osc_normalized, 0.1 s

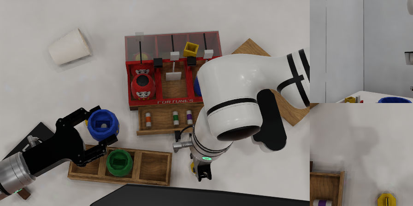R 238 -74 73, 1 0 -100, -100 -8 -1, 21. L 291 98 186, 43 -90 1, -90 -43 1, 52. Camera 105 21 764, 36 -3 -93, -8 -100 0

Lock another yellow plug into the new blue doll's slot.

[0.000, -0.006, -0.005, 0.000, 0.000, 0.000, 0.35, -0.003, 0.000, 0.000, 0.003, -0.005, -0.002, 0.67]
